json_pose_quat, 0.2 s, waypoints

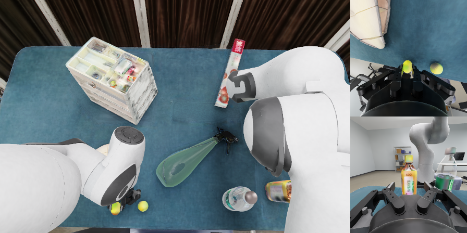R 293 -342 119, -99 -15 -5, -15 99 0, 85. L 164 171 43, -47 22 -86, 0 -97 -25, 25. Camera 164 -11 855, 36 1 -93, 5 -100 1
{"right": {"position": [0.293, -0.342, 0.119], "rotation": [0.688, 0.053, -0.722, 0.051], "gripper": 0.085}, "left": {"position": [0.164, 0.171, 0.043], "rotation": [0.123, -0.963, -0.031, 0.238], "gripper": 0.025}}

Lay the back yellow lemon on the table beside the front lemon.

{"right": {"rotation": [0.688, 0.054, -0.721, 0.051]}, "left": {"position": [0.177, 0.163, 0.038], "rotation": [0.122, -0.965, -0.036, 0.229], "gripper": 0.000}}
